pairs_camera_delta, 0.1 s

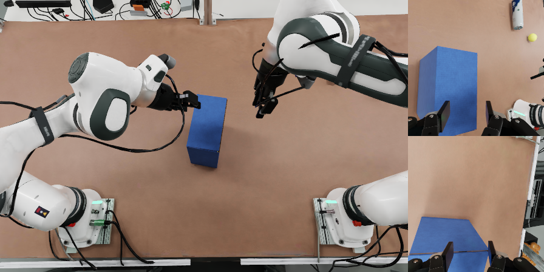R 166 -82 748, -13 65 75, 5 76 -65, 53. L -39 -91 755, 61 13 78, 79 -8 -61, 53. Camera 1039, -1 -35 -94

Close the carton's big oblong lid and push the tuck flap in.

R: position x=-2 y=-1 z=+0 rotation rx=+0.0 ry=-0.1 rz=+0.0 grip=+1 | L: position x=+3 y=-1 z=+0 rotation rx=-0.1 ry=+0.2 rz=+0.1 grip=-1
